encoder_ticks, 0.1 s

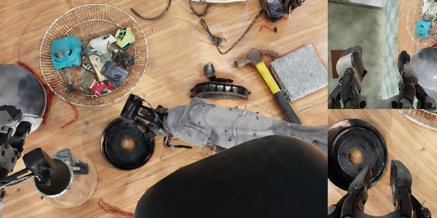R joints -59 -62 29 -92 -50 8 44, 389 5 66, 37 49 -79, 70 -70 -10, 33. L joints 108 -11 -87 -120 103 7 5, 443 255 355, 79 -56 -24, -30 -3 -95, 59. Camera 180 26 1110, 21 -9 -97, -39 -92 0
1380,1341,2379,1005,1480,2139,2553,33,3276,1926,1055,685,3222,2126,2102,59

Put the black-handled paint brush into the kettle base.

1375,1366,2367,957,1474,2148,2593,39,3276,1926,1055,685,3222,2126,2102,60
